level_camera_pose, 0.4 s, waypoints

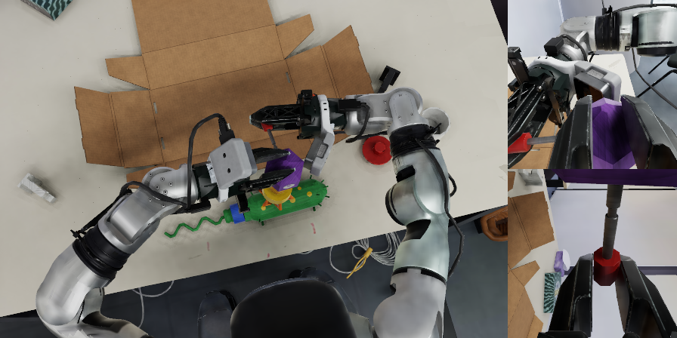R 5 714 282, -100 0 -7, 0 -100 1, 14. L 43 677 202, 94 21 27, 27 3 -96, 21. Camera 933, 0 96 27, 100 0 0
R501678320400500493500400501014 L511669301594521527527503404021

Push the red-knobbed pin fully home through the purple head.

R502679318400501493499400501000 L510673301593525527528500404020
